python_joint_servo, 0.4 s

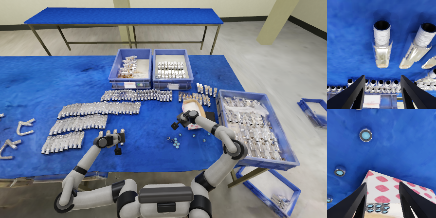R joints 37 150 68 -110 35 4 -65, 511 -169 116, 17 -7 -98, 81 58 10, 41. L joints 39 96 65 -132 -39 -48 -49, 430 308 79, 54 6 -84, -11 99 -1, 45. Camera -69 18 1013, 63 -3 -77, -4 -100 2
right.servo_j([0.642, 2.624, 1.188, -1.924, 0.604, 0.063, -1.143])
right.gripper.move(0.041)
left.servo_j([0.679, 1.684, 1.139, -2.295, -0.677, -0.836, -0.862])
left.gripper.move(0.045)

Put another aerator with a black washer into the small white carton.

right.servo_j([0.664, 2.631, 1.190, -1.963, 0.632, 0.084, -1.164])
right.gripper.move(0.043)
left.gripper.move(0.046)
